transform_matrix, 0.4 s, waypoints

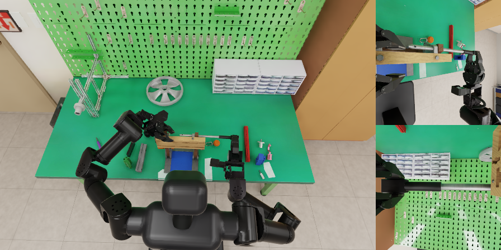R 495 -262 292, 100 -4 1, -1 3 100, 26. L 471 91 334, -4 -70 -71, -100 5 0, 46. Camera -151 -29 1428, 54 2 -84, 4 -100 0
right matrix: 0.044 -0.007 0.999 0.495 0.999 0.030 -0.044 -0.262 -0.030 1.000 0.008 0.292; gripper: 0.026
left matrix: -0.031 -0.999 -0.036 0.471 -0.708 0.048 -0.705 0.091 0.705 0.004 -0.709 0.334; gripper: 0.046

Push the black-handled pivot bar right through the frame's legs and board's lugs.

right matrix: 0.045 -0.007 0.999 0.495 0.999 0.030 -0.045 -0.262 -0.030 1.000 0.008 0.292; gripper: 0.012
left matrix: -0.014 -1.000 -0.019 0.477 -0.704 0.023 -0.710 0.179 0.710 0.004 -0.704 0.318
